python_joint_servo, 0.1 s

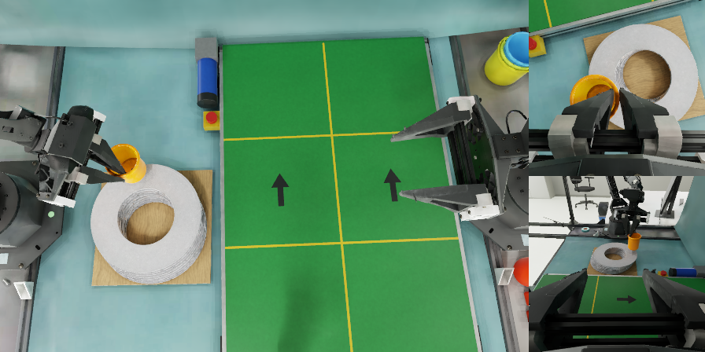R joints 1 -55 70 -3 -8 1, -7 -183 273, -3 99 -12, 100 3 2, 67. L joints 33 -38 65 -38 43 71, 41 242 123, -14 -56 -82, -97 25 0, 6. Camera -160 -4 769, 28 0 -96, -4 -100 -1
right.servo_j([0.023, -0.961, 1.227, -0.045, -0.144, 0.024])
right.gripper.move(0.067)
left.servo_j([0.570, -0.661, 1.138, -0.659, 0.756, 1.233])
left.gripper.move(0.006)

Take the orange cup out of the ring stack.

left.servo_j([0.691, -0.655, 1.131, -0.657, 0.751, 1.225])
left.gripper.move(0.000)
